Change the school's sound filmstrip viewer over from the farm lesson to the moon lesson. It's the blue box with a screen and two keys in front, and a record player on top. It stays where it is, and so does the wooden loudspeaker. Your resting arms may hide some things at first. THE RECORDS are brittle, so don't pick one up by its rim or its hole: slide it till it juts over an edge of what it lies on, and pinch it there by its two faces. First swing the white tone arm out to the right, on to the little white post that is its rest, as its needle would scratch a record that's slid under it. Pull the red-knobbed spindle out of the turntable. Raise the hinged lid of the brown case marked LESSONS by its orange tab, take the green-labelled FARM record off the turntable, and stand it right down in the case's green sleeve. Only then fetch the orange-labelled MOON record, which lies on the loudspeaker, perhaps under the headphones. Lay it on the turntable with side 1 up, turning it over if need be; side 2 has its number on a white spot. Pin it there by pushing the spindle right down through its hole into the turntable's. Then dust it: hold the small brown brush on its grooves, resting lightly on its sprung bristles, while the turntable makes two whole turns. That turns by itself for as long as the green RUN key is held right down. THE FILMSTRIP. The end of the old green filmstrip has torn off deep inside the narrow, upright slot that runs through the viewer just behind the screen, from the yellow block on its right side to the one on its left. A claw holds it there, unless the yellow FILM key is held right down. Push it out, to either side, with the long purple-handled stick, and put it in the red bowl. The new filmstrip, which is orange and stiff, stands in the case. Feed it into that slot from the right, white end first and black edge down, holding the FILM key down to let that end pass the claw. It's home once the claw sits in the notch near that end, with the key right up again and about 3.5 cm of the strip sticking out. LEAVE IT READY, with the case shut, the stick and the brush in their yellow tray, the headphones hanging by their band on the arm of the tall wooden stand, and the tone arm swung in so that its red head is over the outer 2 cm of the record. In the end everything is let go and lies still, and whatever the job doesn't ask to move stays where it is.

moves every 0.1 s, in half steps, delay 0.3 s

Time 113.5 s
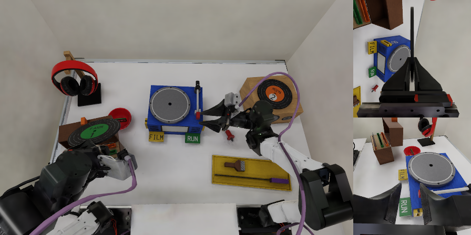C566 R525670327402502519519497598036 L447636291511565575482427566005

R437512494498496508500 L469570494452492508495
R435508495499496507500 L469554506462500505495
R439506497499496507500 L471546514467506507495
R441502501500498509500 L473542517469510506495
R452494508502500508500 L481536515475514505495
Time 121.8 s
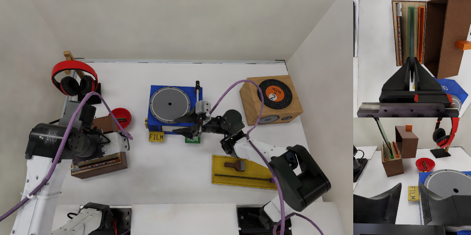C566 R502674321401495509509499600036 L433663292496599517475483595005

L503514501
L503512501
L502508499
L502504499
hold
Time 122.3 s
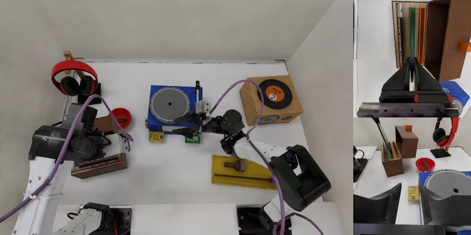C566 R502674321401495509509499600036 L433665292495598517475482595005

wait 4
L501504502496500497495
L499504503495500498495
L497508511489500497495
L498512517484500495495
L496518523478500494495
L496522523477500492495
L497528520477502492495
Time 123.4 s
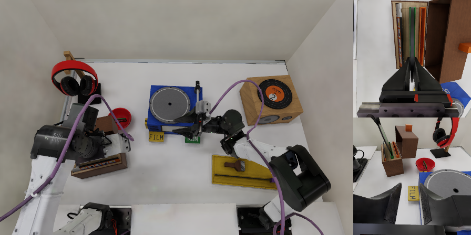C566 R502674321401495509509499600036 L433667292495599516476484596005

L497530520481502490495
L500532516486502492495
L502538512491502491495
L502546508494502494495
L503554505495502496495
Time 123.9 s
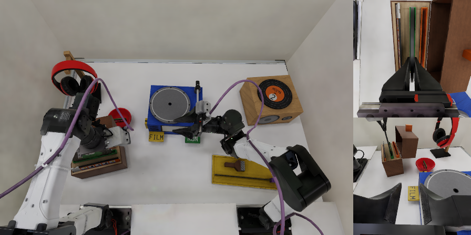C566 R502674321401495509509499600036 L432672296497600502475497597005

L501552506
L500544504
L500528504
L500522504
L501520502
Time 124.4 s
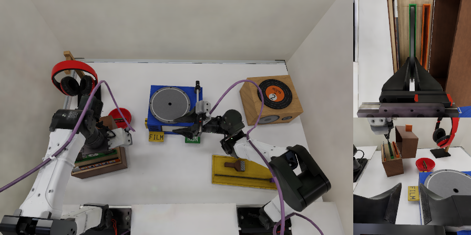C566 R502674321401495509509499600036 L432681297499600498475501597005

L501520502
L501518502
L499516503
L501516502
L501514502
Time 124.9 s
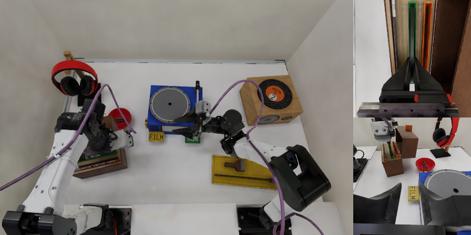C566 R502674321401495509509499600036 L432686297499600498475502597005

L501512502
L501508502
L500508500
L500508500
L500506500
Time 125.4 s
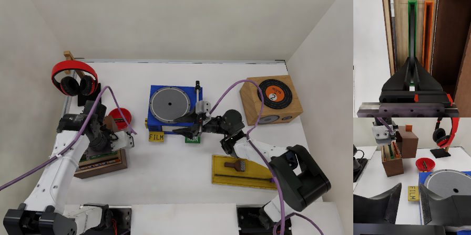C566 R502674321401495509509499600036 L432688297499600498475501597005

L500506500
L500508500
L500506500
L500506500
L500506500
L502506499
L502506499
L502506499
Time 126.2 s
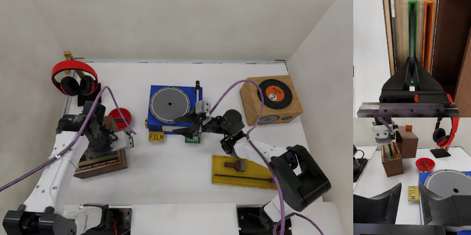C566 R502674321401495509509499600036 L432688297499600499475501597005

L502506499
L502506499499500498520
L502506499499500498520
L502506499499500498518
L501496502
L499494503
L499494503
L499494503
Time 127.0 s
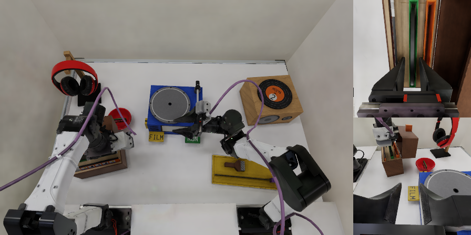C566 R502674321401495509509499600036 L432690297501600498475502597023

L499494503
L499494503
L499486503
L499478503
L498458501
L498444497
L493442483501502502500
L490448469
L480466447502502503500
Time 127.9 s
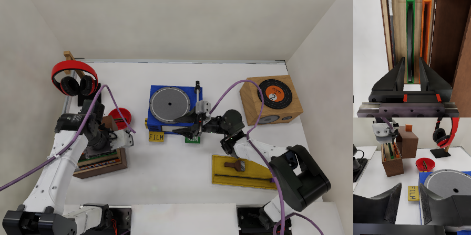C566 R502674321401495509509499600036 L432686298501600500475500597023

L475474438509504504500
L479482450510504506500
L483508452506504506500
L485526465500504504500
L485532474
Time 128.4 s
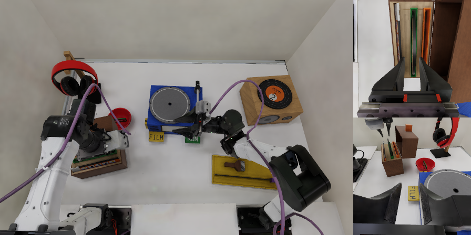C566 R502674321401495509509499600036 L430678294501600505475495597023

L488528486
L494522497505502504500
L496526497
L496526497
L496522500
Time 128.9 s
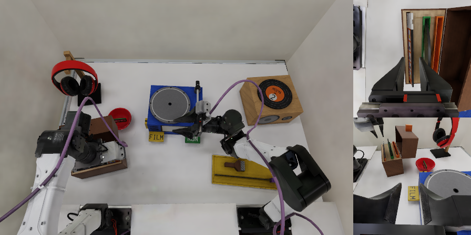C566 R502674321401495509509499600036 L428680288500600505477495597023

L496522500
L496522500
L496518497
L496512497
L496508500
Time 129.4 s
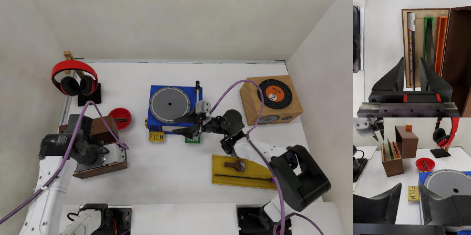C566 R502674321401495509509499600036 L428684287500600505477495597023

L496506497
L496508497
L496506497
hold
hold
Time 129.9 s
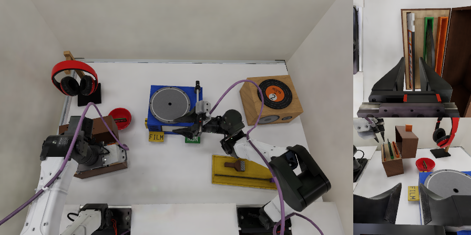C566 R502674321401495509509499600036 L428685287500600506477494597023

hold
hold
hold
L502504499
L502506499
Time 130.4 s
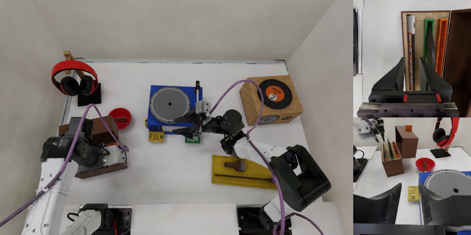C566 R502674321401495509509499600036 L428686287498600507477493597023

L502516499
L500522500
L501528502
L500526504
L501518506
L500514509
L500514509
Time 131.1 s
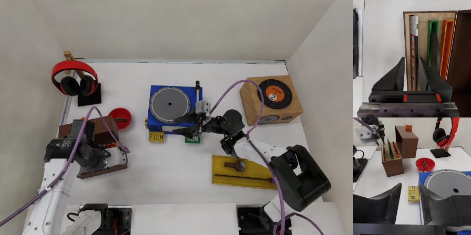C566 R502674321401495509509499600036 L427690286498600505477494597023

L501514506
L500514504
L500514504
L502512503
L501510502
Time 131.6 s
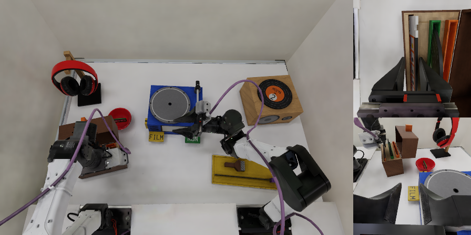C566 R502674321401495509509499600036 L427693287498600506477494597023

L501504502
hold
hold
hold
L501500502500498500476
